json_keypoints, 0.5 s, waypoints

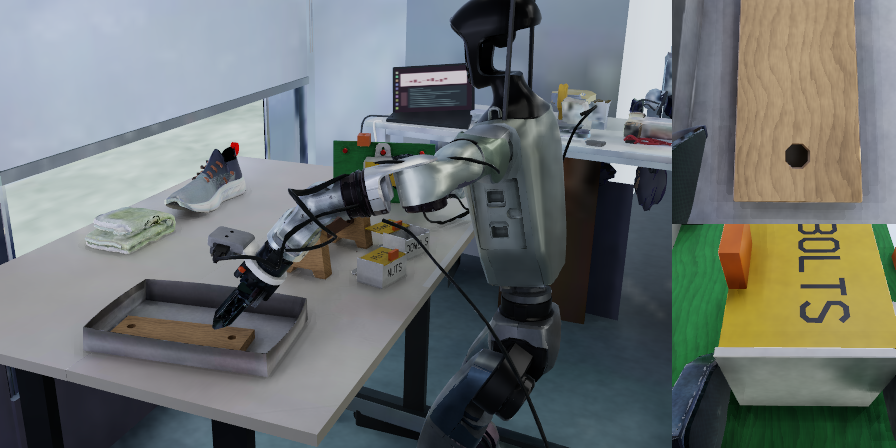R 344 -327 83, 98 -19 -2, 2 1 100, 56. L 279 423 61, 60 16 -78, 25 -97 0, 77. Camera -339 1240 549, 45 -83 -33, -88 -47 0
{"right": {"points": [226.5, -304.1, 85.2, 343.6, -327.0, 45.1, 345.1, -326.2, 121.3]}, "left": {"points": [206.4, 403.9, 154.7, 290.8, 375.9, 60.6, 266.3, 469.8, 60.8]}}

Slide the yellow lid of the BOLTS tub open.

{"right": {"points": [226.3, -304.6, 85.6, 343.6, -327.6, 65.2, 344.5, -327.3, 101.0]}, "left": {"points": [206.2, 404.1, 155.5, 292.0, 376.8, 62.4, 267.4, 470.9, 63.0]}}
